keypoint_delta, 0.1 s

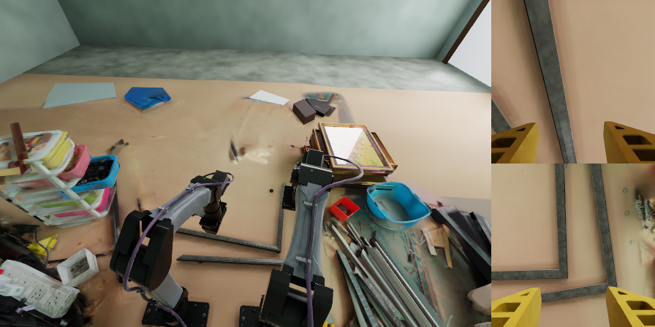R 172 574 371, 7 95 32, 98 0 -21, 42. L -105 719 382, 2 100 4, 29 -5 96, 41. Camera 813, 1 71 70, 100 -1 0

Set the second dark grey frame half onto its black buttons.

R500500500 L441437498505502492461496504
